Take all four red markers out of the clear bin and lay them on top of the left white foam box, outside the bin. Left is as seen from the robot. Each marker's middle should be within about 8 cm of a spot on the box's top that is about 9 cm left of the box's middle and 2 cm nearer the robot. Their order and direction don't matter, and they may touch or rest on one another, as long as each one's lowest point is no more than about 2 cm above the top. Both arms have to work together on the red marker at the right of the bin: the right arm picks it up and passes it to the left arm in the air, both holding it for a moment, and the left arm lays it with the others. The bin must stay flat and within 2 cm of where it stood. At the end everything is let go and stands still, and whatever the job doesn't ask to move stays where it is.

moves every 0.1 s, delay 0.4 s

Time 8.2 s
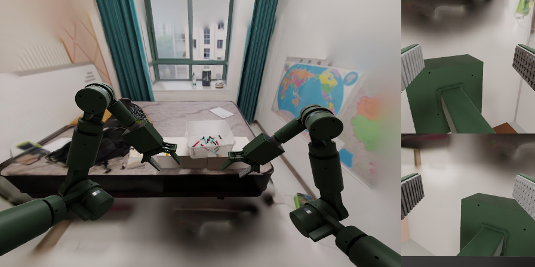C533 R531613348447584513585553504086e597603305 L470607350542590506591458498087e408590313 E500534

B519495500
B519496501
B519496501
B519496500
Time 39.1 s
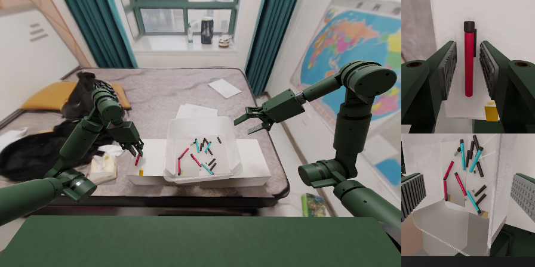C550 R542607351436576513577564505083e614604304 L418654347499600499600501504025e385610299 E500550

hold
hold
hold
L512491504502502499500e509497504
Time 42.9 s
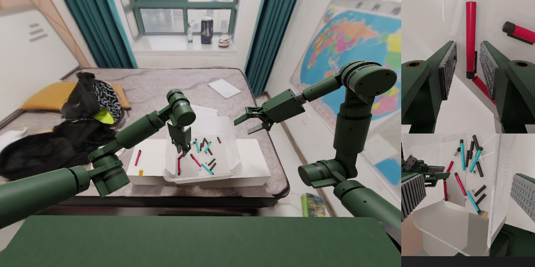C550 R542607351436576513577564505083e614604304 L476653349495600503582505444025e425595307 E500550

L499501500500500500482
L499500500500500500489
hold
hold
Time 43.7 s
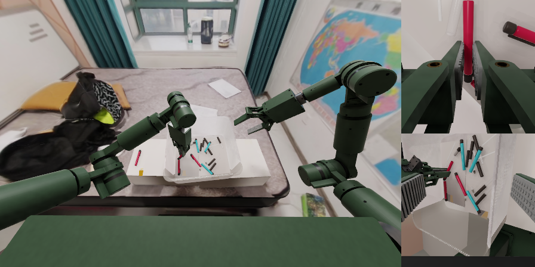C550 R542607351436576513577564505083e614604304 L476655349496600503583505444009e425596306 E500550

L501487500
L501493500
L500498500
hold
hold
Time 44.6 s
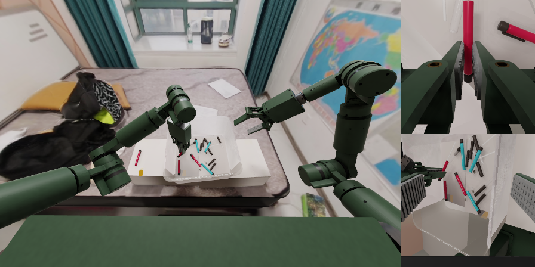C550 R542607351436576513577564505083e614604304 L477649349496600503582505444009e426593307 E500550

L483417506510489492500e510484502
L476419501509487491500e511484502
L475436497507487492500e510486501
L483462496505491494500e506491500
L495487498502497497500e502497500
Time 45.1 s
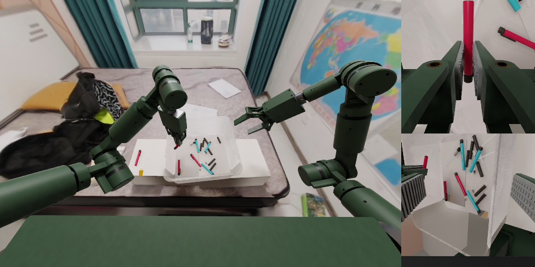C550 R542607351436576513577564505083e614604304 L473628350500599511588505452009e428590308 E500550

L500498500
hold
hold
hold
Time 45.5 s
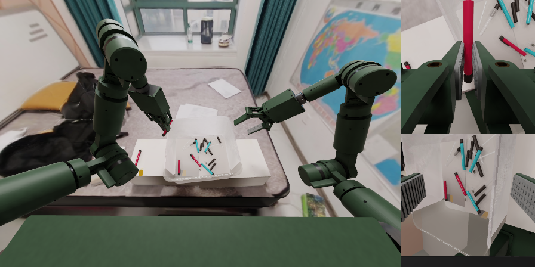C550 R542607351436576513577564505083e614604304 L464606349507598521594500466009e431586308 E500550

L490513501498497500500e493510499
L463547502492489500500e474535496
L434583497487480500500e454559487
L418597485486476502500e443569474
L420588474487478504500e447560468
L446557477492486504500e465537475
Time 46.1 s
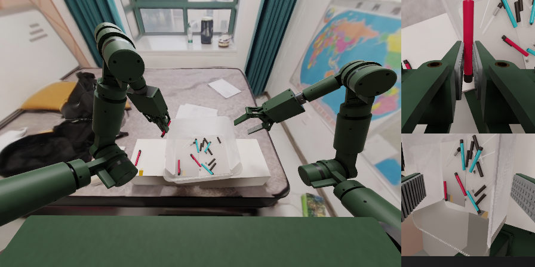C550 R542607351436576513577564505083e614604304 L460611350507598518596498471009e428590307 E500550

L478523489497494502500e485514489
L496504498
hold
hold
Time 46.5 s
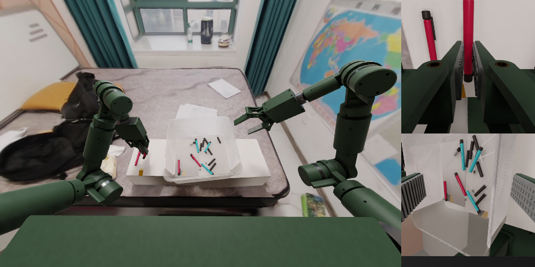C550 R542607351436576513577564505083e614604304 L430646343501600501600499502009e409613298 E500550

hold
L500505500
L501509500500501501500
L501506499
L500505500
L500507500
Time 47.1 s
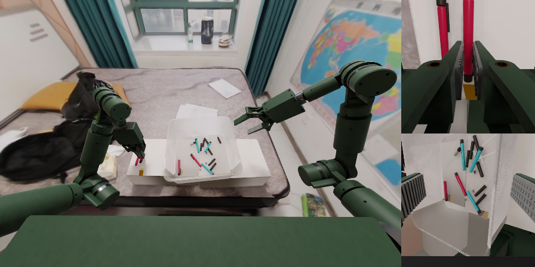C550 R542607351436576513577564505083e614604304 L427650342500600500600500505009e405616296 E500550

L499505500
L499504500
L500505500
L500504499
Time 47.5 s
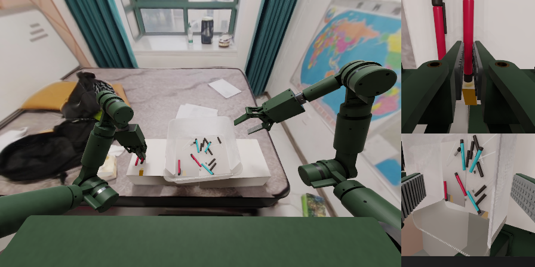C550 R542607351436576513577564505083e614604304 L427653342499600500600501504009e405618295 E500550

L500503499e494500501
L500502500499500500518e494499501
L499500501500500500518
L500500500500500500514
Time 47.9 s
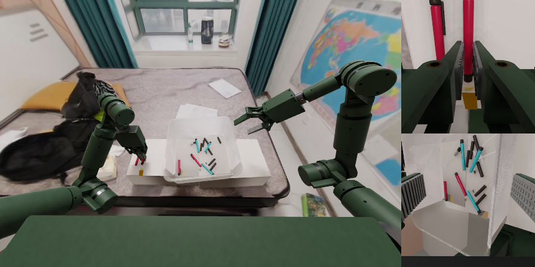C550 R542607351436576513577564505083e614604304 L427655342499600500600501504009e404618294 E500550

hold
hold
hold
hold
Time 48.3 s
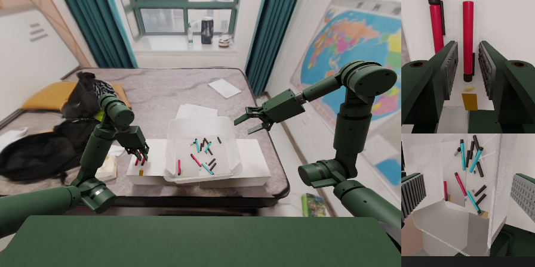C550 R542607351436576513577564505083e614604304 L427655342500600500600501504024e403618294 E500550

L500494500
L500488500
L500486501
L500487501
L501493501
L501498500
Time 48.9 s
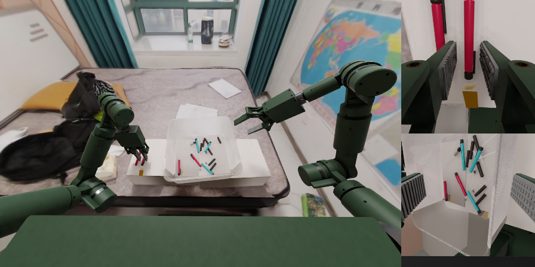C550 R542607351436576513577564505083e614604304 L427654341499600499600501504025e403618295 E500550

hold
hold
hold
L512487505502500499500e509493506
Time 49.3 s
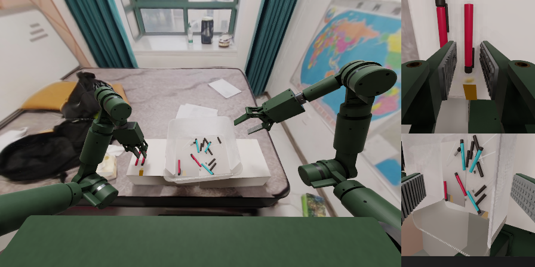C550 R542607351436576513577564505083e614604304 L427649342499600499600501504025e405615297 E500550

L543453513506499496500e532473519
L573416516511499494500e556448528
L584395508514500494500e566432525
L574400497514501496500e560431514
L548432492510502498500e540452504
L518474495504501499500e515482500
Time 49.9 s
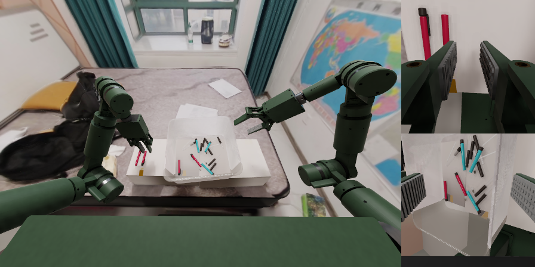C550 R542607351436576513577564505083e614604304 L440635345503600505600497506025e414607301 E500550

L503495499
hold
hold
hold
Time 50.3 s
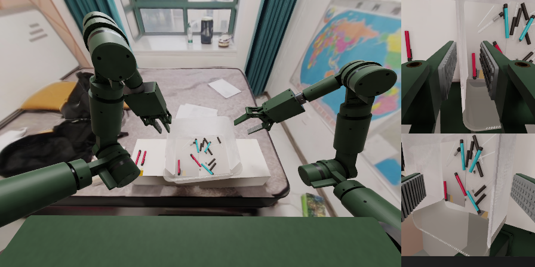C550 R542607351436576513577564505083e614604304 L464602344508597521600491504025e434585307 E500550

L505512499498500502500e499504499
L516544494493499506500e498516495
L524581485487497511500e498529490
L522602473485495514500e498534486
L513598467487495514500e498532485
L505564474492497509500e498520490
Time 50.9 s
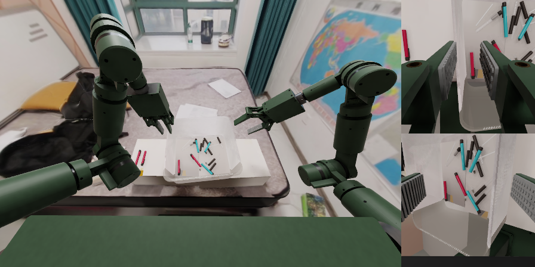C550 R542607351436576513577564505083e614604304 L467607344506598519600494504025e434586306 E500550

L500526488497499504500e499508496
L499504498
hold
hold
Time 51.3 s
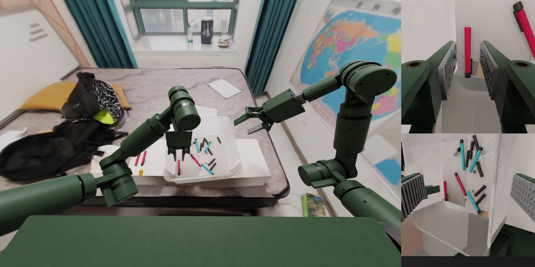C550 R542607351436576513577564505083e614604304 L475645333487599500599513510025e434598302 E500550

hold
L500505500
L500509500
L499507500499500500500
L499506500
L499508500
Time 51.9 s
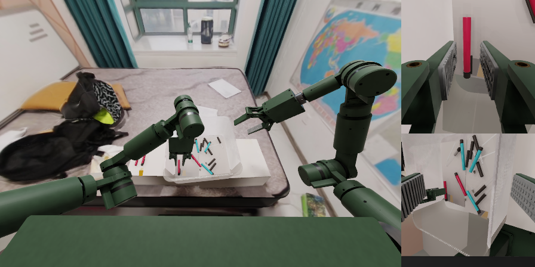C550 R542607351436576513577564505083e614604304 L475649331485599499598515511025e433600301 E500550

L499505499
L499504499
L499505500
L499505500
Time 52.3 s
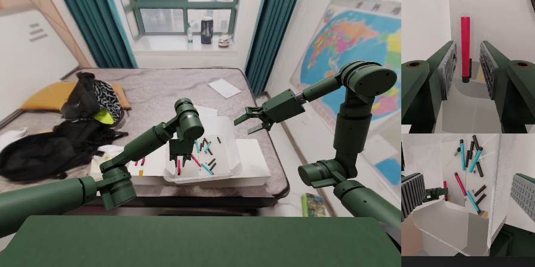C550 R542607351436576513577564505083e614604304 L475652331485599498598515511025e432601300 E500550

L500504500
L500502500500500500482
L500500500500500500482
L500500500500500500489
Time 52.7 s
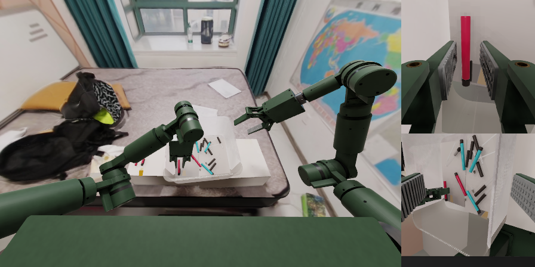C550 R542607351436576513577564505083e614604304 L475654331485599498598515511025e432602300 E500550

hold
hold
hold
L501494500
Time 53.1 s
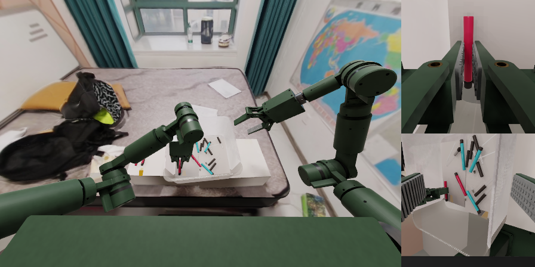C550 R542607351436576513577564505083e614604304 L474655331485599498598515511008e431603300 E500550

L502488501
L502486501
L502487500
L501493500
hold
